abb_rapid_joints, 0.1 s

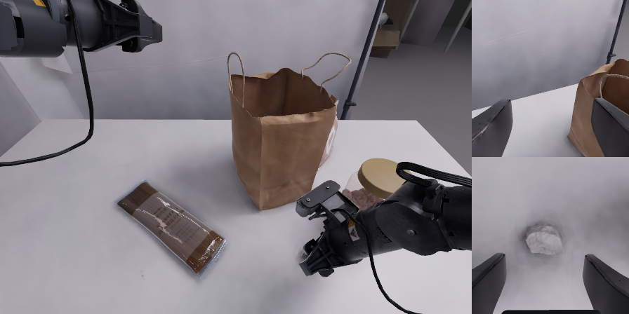R joints 50 84 -32 -1 26 5, 217 -149 55, 27 17 -95, 52 -85 0, 62. L joints -26 73 -75 5 27 -8, 373 157 394, 87 -34 -35, -36 -93 1, 61. Camera 10 0 479, 74 3 -67, 3 -100 -2
T_ROB_R: MoveAbsJ [50.4,83.8,-32.3,-0.9,26.2,5.2], vmax, fine, tool0;
T_ROB_R: g_MoveTo 61.7;
T_ROB_L: MoveAbsJ [-25.5,73.2,-74.9,5.1,27.1,-8.0], vmax, fine, tool0;
T_ROB_L: g_MoveTo 61.2;

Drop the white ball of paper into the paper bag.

T_ROB_R: MoveAbsJ [50.6,88.9,-31.8,-1.3,20.0,6.3], vmax, fine, tool0;
T_ROB_R: g_MoveTo 61.8;
T_ROB_L: g_MoveTo 62.2;
